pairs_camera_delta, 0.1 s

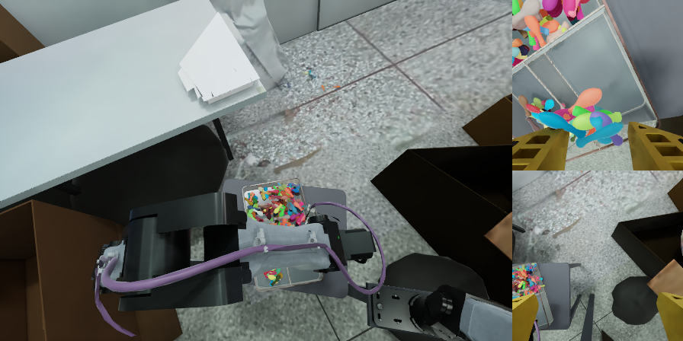R 398 -80 269, 14 -11 98, 99 9 -13, 93. L 122 215 587, 5 38 92, 93 31 -18, 44. Camera 561, -7 -38 -92

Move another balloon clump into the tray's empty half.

R: position x=+0 y=+0 z=+0 | L: position x=+4 y=+24 z=-16 rotation rx=-0.8 ry=-3.6 rz=-11.0 grip=-6
